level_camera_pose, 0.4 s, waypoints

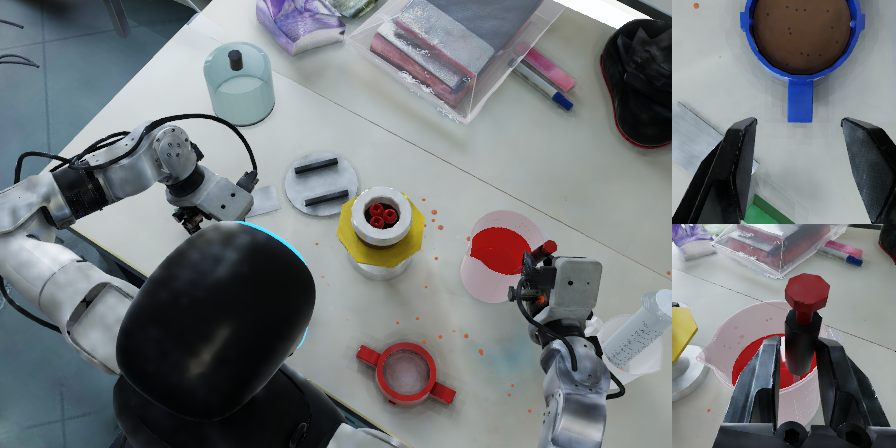R 249 788 349, -3 30 95, 99 11 0, 17. L -149 865 421, 36 90 -24, -57 1 -82, 45. Camera 927, 0 89 45, 100 0 0
R562697337497530595599511500017 L463716355536590476443501418045

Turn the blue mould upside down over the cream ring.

R562697337497532595600509500000 L462717355535591476443500418046
